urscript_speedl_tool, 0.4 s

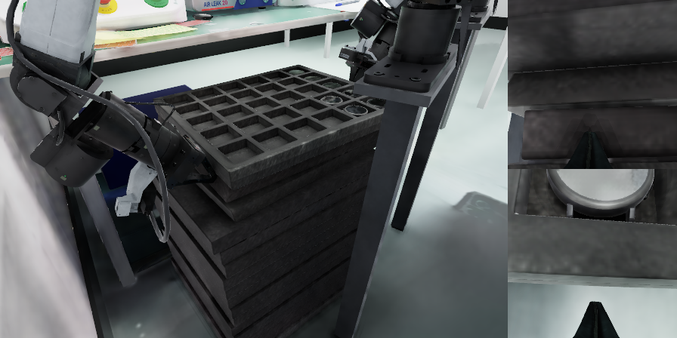R 237 296 759, -58 75 -33, -57 -7 82, 0. L -83 284 399, 56 75 34, -51 0 86, 0. Camera 127, -2 56 83, 100 3 0

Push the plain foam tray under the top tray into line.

speedl(in_tool([0.083, 0.025, 0.008, -0.03, 0.33, -0.15]), a=5) # right
rq_move(255) # right
speedl(in_tool([-0.070, -0.001, 0.022, 0.01, -0.29, -0.05]), a=5) # left
rq_move(255) # left
